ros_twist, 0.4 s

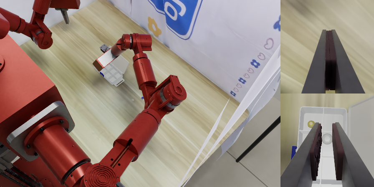R 389 117 59, 0 52 -86, 100 4 3, 10. L 400 409 88, 2 -1 -100, 66 -75 2, 0. Camera -7 -528 1024, 35 37 -86, 73 -69 0

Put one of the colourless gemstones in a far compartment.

right_twist: {linear: {x: -0.018, y: 0.048, z: 0.007}, angular: {x: 0.04, y: 0.04, z: -0.07}}
right_gripper: {position: 0.005}
left_twist: {linear: {x: 0.000, y: 0.000, z: 0.000}, angular: {x: 0.00, y: 0.00, z: 0.00}}
left_gripper: {position: 0.000}
